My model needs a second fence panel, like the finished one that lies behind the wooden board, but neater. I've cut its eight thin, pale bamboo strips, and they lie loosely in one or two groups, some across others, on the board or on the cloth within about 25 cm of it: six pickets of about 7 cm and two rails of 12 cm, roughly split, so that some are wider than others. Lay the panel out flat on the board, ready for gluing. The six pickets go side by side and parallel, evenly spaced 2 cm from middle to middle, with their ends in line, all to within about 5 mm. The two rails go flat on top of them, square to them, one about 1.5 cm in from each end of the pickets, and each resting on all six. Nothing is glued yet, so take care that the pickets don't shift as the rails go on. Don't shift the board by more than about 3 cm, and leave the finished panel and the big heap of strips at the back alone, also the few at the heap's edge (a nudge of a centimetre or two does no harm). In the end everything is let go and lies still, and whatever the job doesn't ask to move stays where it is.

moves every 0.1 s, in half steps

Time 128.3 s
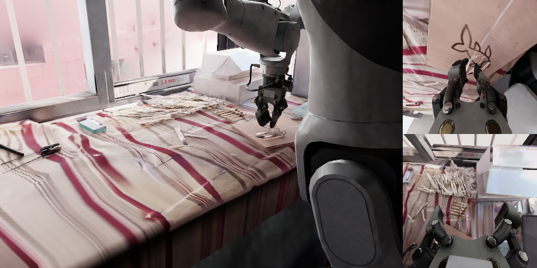C524 R544546530437555555567502574121e632543442 L553591470500600500585500447014e500503417

L432476496500470500505
L430490496499476498500
L431498494500478500500
L429498495502478499500
L430498496502476499500e456480478
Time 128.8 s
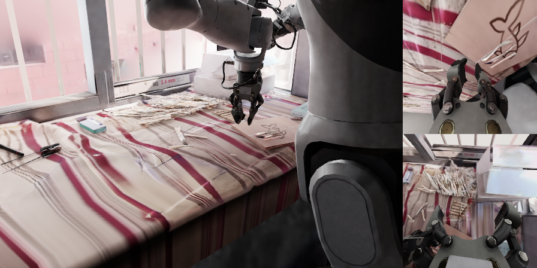C524 R544546530437555555567502574121e632543442 L535589469501600500594499467017e488502410

L428498497500476500500e460478479
L425498496501478502500
L427498493500476500500
L429498495500478500500
L430498496500478500500
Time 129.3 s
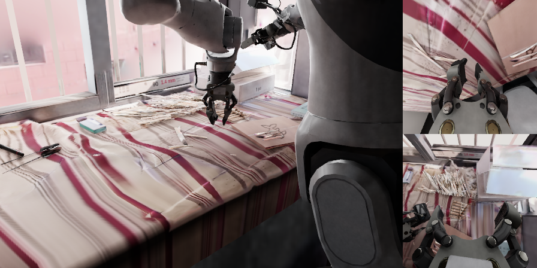C524 R544546530437555555567502574121e632543442 L516589467500600500599500487017e479499403

L430498496500476500500
L428498497500476500500
L434498495500474500500
L443498497502474499500
L453500498502480499500
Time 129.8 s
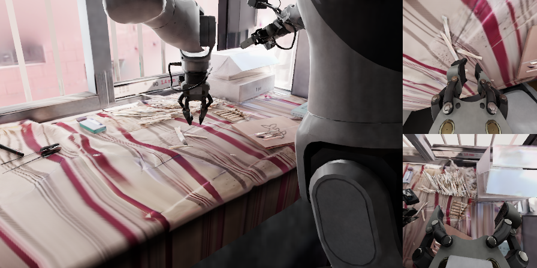C524 R544546530437555555567502574121e632543442 L500589466500600501600500508017e474498397

L472502498500488500500
L479502498500486500500
L480502498499484498500
L477502499499484498500e494492495
L483502499500486500500e496492499
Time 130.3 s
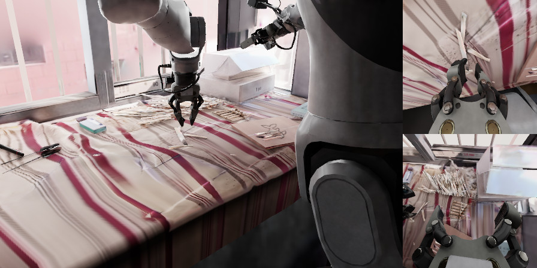C524 R544546530437555555567502574121e632543442 L495590466501600500598499520017e473498395

L483502499501490502500
L487506498500486500500
L489508499500482500500
L494508500500480500500
L496506499500484500500
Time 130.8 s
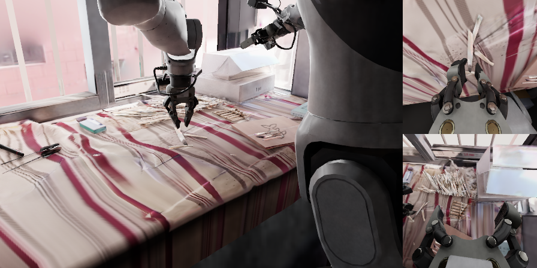C524 R544546530437555555567502574121e632543442 L491591466500600500594500535017e472499394

L498504501499492498500
hold
hold
L504500501
L504500501
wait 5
L499514502500510500500
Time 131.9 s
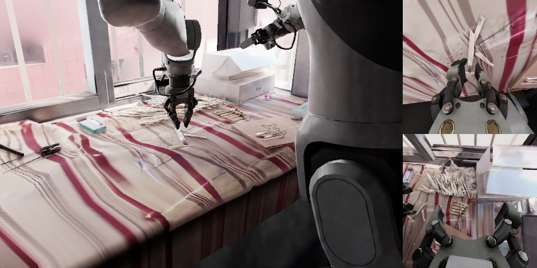C524 R544546530437555555567502574121e632543442 L491592466501600500593499536017e473499394

L497528503500518500500
L496532499501512502500
L497528497
L497522497
L497518497
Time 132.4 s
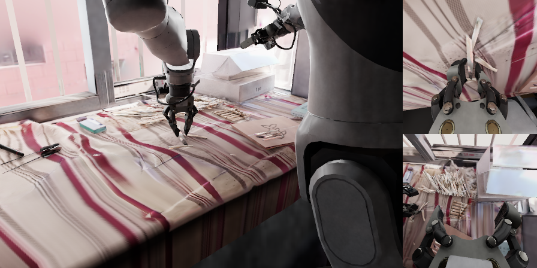C524 R544546530437555555567502574121e632543442 L491598466501600501596499529017e475502396

L498512499
L498508499
L498506499
L498506499
L498506499499500502483
